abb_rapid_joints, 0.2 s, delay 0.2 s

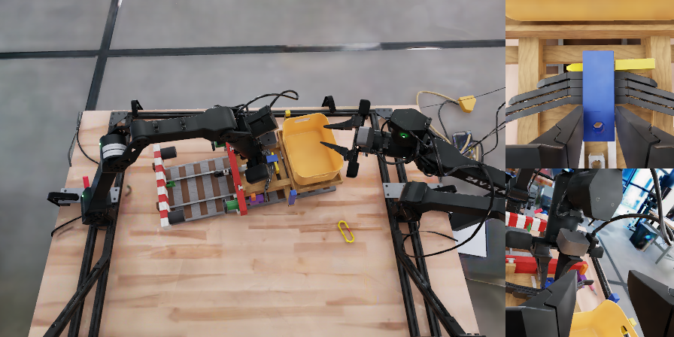R joints -30 39 35 -7 -12 -27, 115 -187 291, 29 94 -18, 89 -20 41, 35. L joints 15 124 109 -54 2 4, 130 -27 131, 7 -38 -92, -98 -20 1, 22. Camera -315 -10 1017, 43 1 -90, -1 -100 -1
T_ROB_R: MoveAbsJ [-29.8,39.3,35.3,-7.5,-11.7,-26.7], vmax, fine, tool0;
T_ROB_R: g_MoveTo 34.9;
T_ROB_L: MoveAbsJ [15.2,123.7,109.0,-54.2,1.8,4.2], vmax, fine, tool0;
T_ROB_L: g_MoveTo 21.6;

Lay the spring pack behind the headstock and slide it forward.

T_ROB_R: g_MoveTo 35.9;
T_ROB_L: MoveAbsJ [15.2,123.6,106.9,-52.1,1.9,4.2], vmax, fine, tool0;
T_ROB_L: g_MoveTo 0.0;
